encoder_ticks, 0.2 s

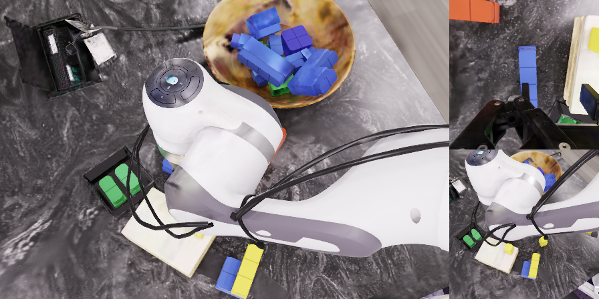R joints -3 0 34 -122 -1 122 -1, 471 268 143, 2 -2 -100, -51 86 -2, 58. Camera 204 358 930, 33 -19 -92, -51 -86 0
2008,2044,2430,664,2032,3434,2036,58

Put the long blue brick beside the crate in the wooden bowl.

2003,2156,2415,696,1978,3490,2010,58
